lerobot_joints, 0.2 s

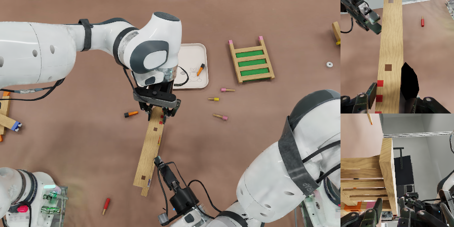R joints 71 35 37 -132 -115 77 66, 73 62 182, 84 54 1, -1 -2 100, 30. L joints -46 17 -11 -111 -17 105 144, 217 69 186, -48 13 -87, 23 97 2, 44. Camera -82 7 1034, 35 2 -94, -1 -100 -2
{"right_j1.pos": 71.4, "right_j2.pos": 34.6, "right_j3.pos": 36.7, "right_j4.pos": -131.7, "right_j5.pos": -115.4, "right_j6.pos": 77.0, "right_j7.pos": 66.4, "right_grip.pos": 35, "left_j1.pos": -45.8, "left_j2.pos": 17.1, "left_j3.pos": -11.2, "left_j4.pos": -110.8, "left_j5.pos": -16.6, "left_j6.pos": 105.2, "left_j7.pos": 143.6, "left_grip.pos": 51}

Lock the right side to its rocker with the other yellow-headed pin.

{"right_j1.pos": 72.2, "right_j2.pos": 34.7, "right_j3.pos": 37.6, "right_j4.pos": -132.3, "right_j5.pos": -113.2, "right_j6.pos": 75.1, "right_j7.pos": 67.4, "right_grip.pos": 35, "left_j1.pos": -45.8, "left_j2.pos": 17.1, "left_j3.pos": -11.2, "left_j4.pos": -110.8, "left_j5.pos": -16.6, "left_j6.pos": 105.2, "left_j7.pos": 143.6, "left_grip.pos": 5}
